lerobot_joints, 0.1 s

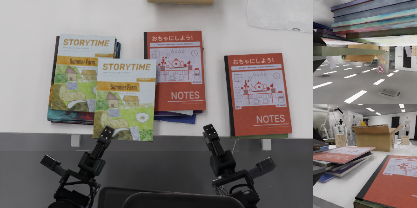R joints 25 -26 33 -99 -102 -13 16, 309 -104 73, 88 41 -24, -22 -10 -97, 36. L joints 16 44 -54 -94 127 -27 -49, 282 180 81, 93 -36 0, 0 1 100, 12. Camera 138 31 1152, 22 2 -98, 9 -100 0
{"right_j1.pos": 25.0, "right_j2.pos": -26.0, "right_j3.pos": 33.3, "right_j4.pos": -99.3, "right_j5.pos": -101.9, "right_j6.pos": -13.2, "right_j7.pos": 15.7, "right_grip.pos": 34, "left_j1.pos": 15.8, "left_j2.pos": 44.0, "left_j3.pos": -54.2, "left_j4.pos": -93.8, "left_j5.pos": 126.9, "left_j6.pos": -27.2, "left_j7.pos": -49.1, "left_grip.pos": 11}

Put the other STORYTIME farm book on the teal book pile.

{"right_j1.pos": 24.0, "right_j2.pos": -26.1, "right_j3.pos": 32.5, "right_j4.pos": -101.9, "right_j5.pos": -102.5, "right_j6.pos": -13.7, "right_j7.pos": 9.1, "right_grip.pos": 34, "left_j1.pos": 16.9, "left_j2.pos": 48.3, "left_j3.pos": -51.7, "left_j4.pos": -93.4, "left_j5.pos": 129.9, "left_j6.pos": -23.7, "left_j7.pos": -51.6, "left_grip.pos": 0}
